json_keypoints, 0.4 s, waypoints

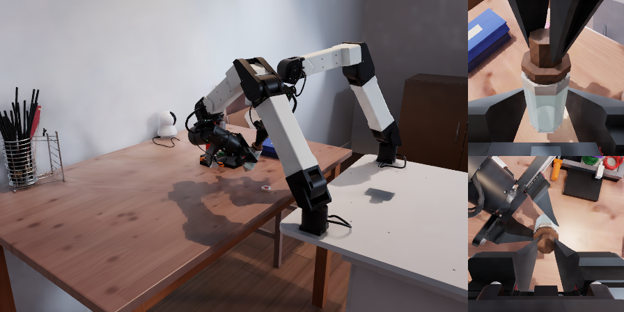R 291 83 132, 41 4 -91, 14 -99 2, 21. L 316 84 76, -37 -74 -57, -75 60 -29, 37. Camera -343 1109 502, 55 -77 -33, -81 -58 1
{"right": {"points": [242.0, 77.7, 241.6, 288.4, 103.1, 131.9, 294.0, 62.0, 132.6]}, "left": {"points": [359.5, 172.4, 144.0, 294.3, 100.8, 67.7, 336.9, 66.9, 84.4]}}

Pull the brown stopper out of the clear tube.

{"right": {"points": [226.7, 76.6, 272.6, 274.8, 93.1, 163.5, 277.7, 73.3, 163.6]}, "left": {"points": [361.0, 171.9, 142.9, 310.7, 89.6, 70.7, 325.5, 77.7, 76.8]}}
